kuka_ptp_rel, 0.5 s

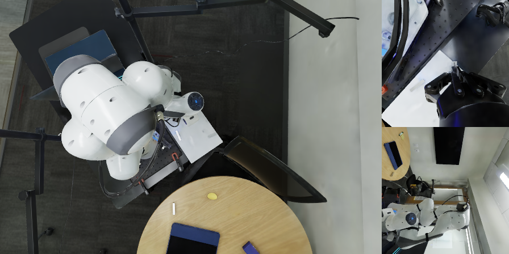R joints 64 4 35 -171 43 159 15, -60 232 28, -25 -21 -95, -66 75 0, 10. Camera 162 189 1067, -10 6 -99, 57 82 -1

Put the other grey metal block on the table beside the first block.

PTP_REL {A1 -15.30, A2 -2.35, A3 -13.10, A4 2.25, A5 -12.84, A6 -5.70, A7 0.42}
GRIP(0.4)
